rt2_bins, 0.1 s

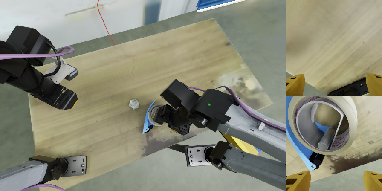R 134 -114 94, -9 29 -95, -45 -87 -22, 61. L 240 248 173, 0 0 -100, -50 -86 0, 70. Camera 88 -6 610, 31 -5 -95, -7 -100 3

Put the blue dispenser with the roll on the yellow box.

0 126 134 128 127 128 133 89 128 128 128 128 128 128 61
